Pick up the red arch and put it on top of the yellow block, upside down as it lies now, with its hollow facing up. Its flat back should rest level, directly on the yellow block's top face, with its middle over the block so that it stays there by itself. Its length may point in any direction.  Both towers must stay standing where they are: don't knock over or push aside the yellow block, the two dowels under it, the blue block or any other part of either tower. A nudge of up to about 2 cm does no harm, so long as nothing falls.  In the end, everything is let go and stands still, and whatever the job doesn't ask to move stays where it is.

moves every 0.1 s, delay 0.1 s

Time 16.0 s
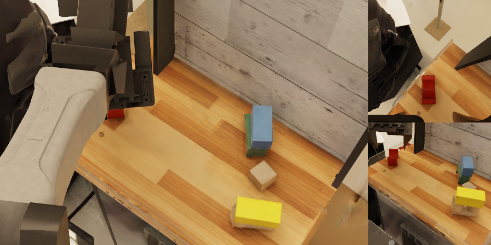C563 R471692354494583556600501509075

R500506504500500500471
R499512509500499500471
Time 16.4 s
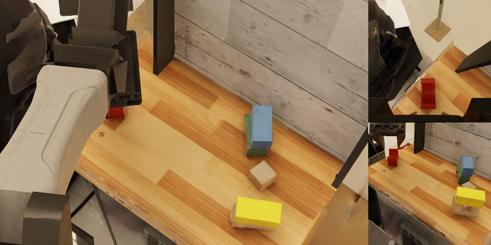C563 R471694357494582556600501510043

R498517505
R498514503
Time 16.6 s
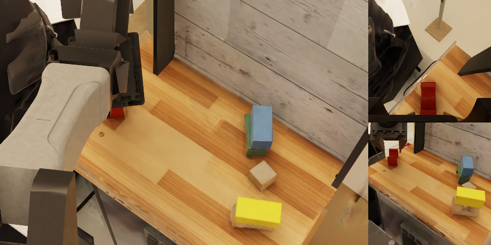C563 R471698358493583556599501511044

R499512505
R500512505
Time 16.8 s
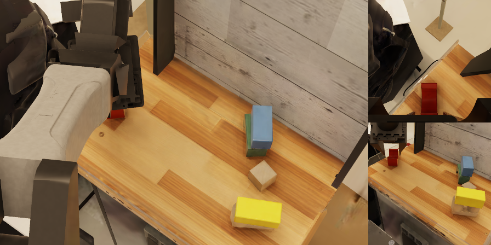C563 R471700359493583556599501511045

R500512502
R500508501
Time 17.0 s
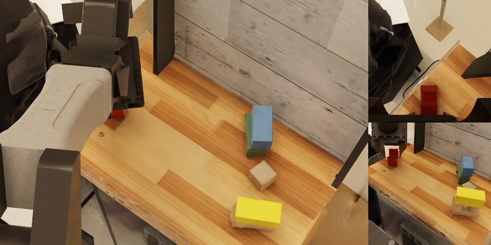C563 R471703360493583556599501511045

R500506502
R500507503
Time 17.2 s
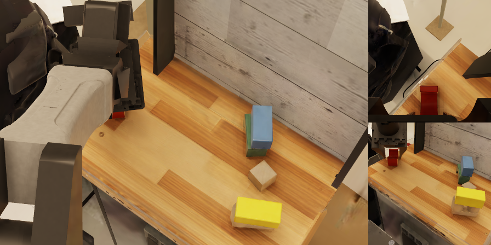C563 R471704360493583556599501511045

R500508503
R500507501
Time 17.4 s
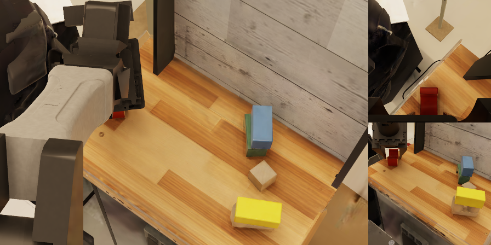C563 R471705360493583556599501512045

R500505501
R500504501
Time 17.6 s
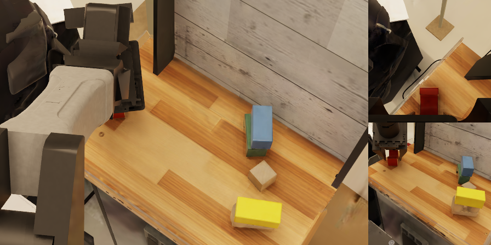C563 R471706360493583556599501512045

R500503501
R500502500
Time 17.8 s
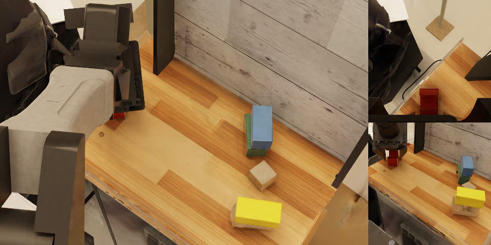C563 R471707361492583556599501512045

hold
hold
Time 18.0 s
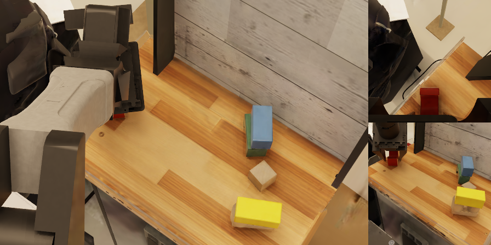C563 R470707360492583556599501512045

R501501501500500500460
R501501501500500500460
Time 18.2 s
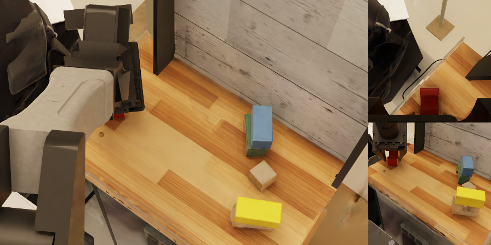C563 R470707361492583555599501512038

R501500501500500500470
R501500501499500500473
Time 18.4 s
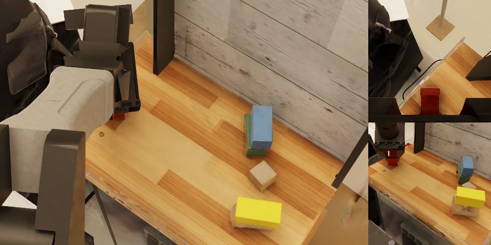C563 R470707361492583556599501512028

R501500501500500500473
R501500501500500500473
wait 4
R501491501
R502482501
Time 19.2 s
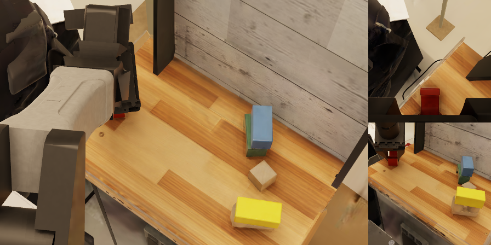C563 R470707361492583555599501512028

R508466497500507500490
R514451495503513499490
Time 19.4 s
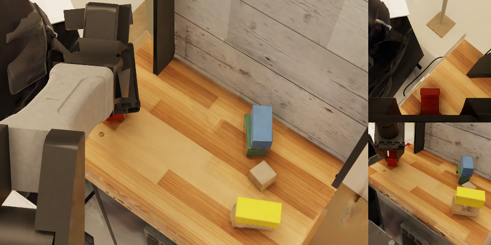C563 R470706358492585551599502512028

R526440488507522498490
R537435483510529497490
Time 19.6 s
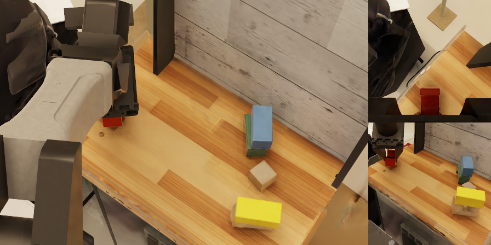C563 R471702355493587548600504508028

R544443472509534496490
R546452465508535496490
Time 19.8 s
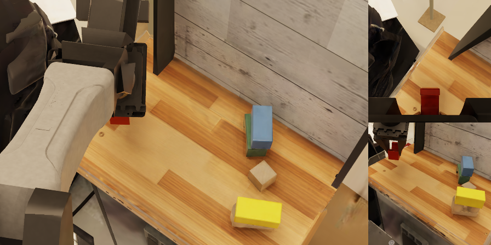C563 R476694350500587550600503494028

R547461460507536496490
R548466457506536496490
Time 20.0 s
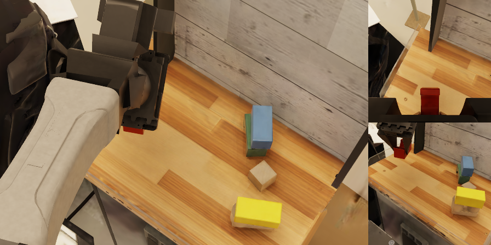C563 R482688344510586550597503477028

R547473453505535496490
R547477451504534496490
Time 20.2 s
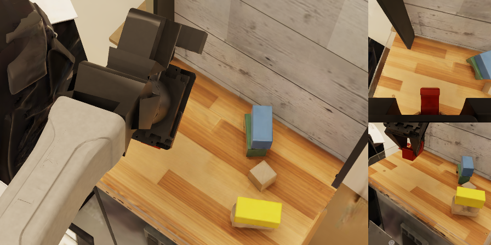C563 R490685336519586548591502459028

R546482449504533495490
R544487447503532496490
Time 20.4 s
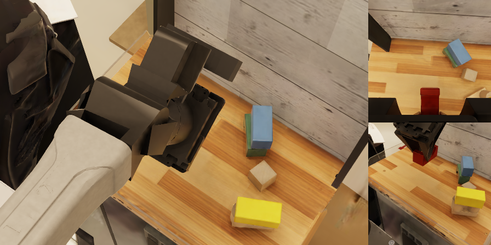C563 R497682328529585544582502443028

R538492451502528496490
R531498455501524497490
